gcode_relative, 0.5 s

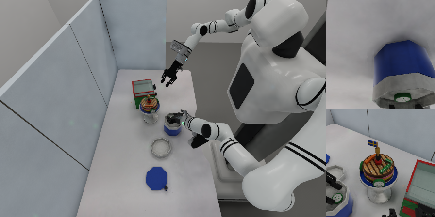R 368 -222 172, 54 45 -71, 64 -76 0, 37. L 330 -36 96, 39 -66 -64, 86 50 0, 37. Camera 375 431 730, 0 -64 -77, -100 -1 0

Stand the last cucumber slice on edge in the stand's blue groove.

T1 G91 G1 X0.0 Y0.0 Z0.0 A0.0 B0.0 C0.0 S36.4
T2 G91 G1 X-0.6 Y0.2 Z-11.5 A0.1 B0.1 C0.0 S36.5
